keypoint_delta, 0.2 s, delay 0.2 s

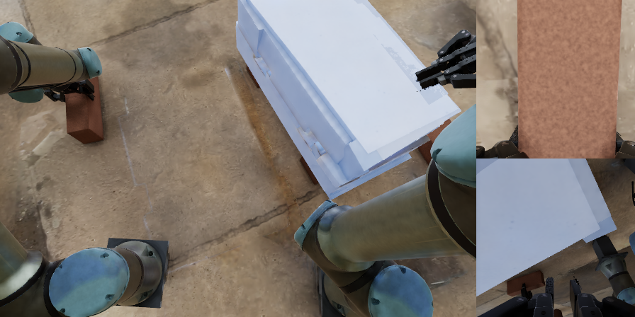R 363 465 317, -75 65 -12, -5 -23 -97, 19. L -578 852 502, 1 100 -1, 97 -1 24, 77. Camera 925, -2 95 31, 100 2 0

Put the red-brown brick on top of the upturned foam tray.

R500500500500501505499499496 L531469508460501493538500512
